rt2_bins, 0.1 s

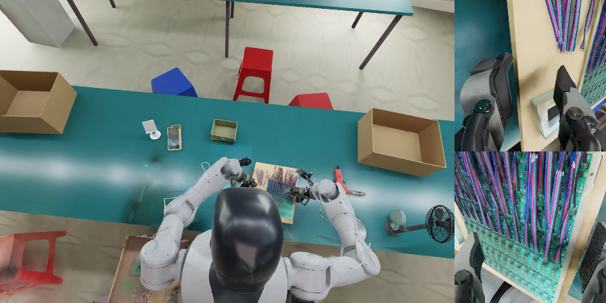R 375 -313 79, 10 53 -84, -16 -83 -54, 89. L 417 -99 71, -8 -58 -81, -11 -80 59, 35. Camera 30 40 1334, 42 1 -91, 7 -100 2

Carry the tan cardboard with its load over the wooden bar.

0 128 138 131 128 129 128 75 128 137 131 128 127 128 188
